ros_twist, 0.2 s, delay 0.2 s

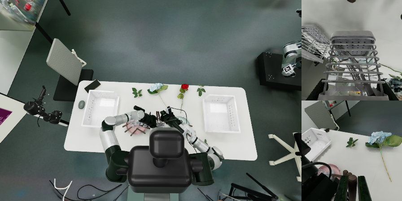R 379 -53 253, 70 55 -45, 49 -84 -25, 14. L 312 -12 138, -14 -72 -68, 96 6 -26, 78. Camera 49 44 1434, 35 0 -94, 1 -100 0

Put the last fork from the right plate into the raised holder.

right_twist: {linear: {x: 0.000, y: -0.002, z: -0.002}, angular: {x: -0.01, y: -0.03, z: 0.00}}
right_gripper: {position: 0.026}
left_twist: {linear: {x: 0.000, y: 0.000, z: 0.000}, angular: {x: 0.00, y: 0.00, z: 0.00}}
left_gripper: {position: 0.036}
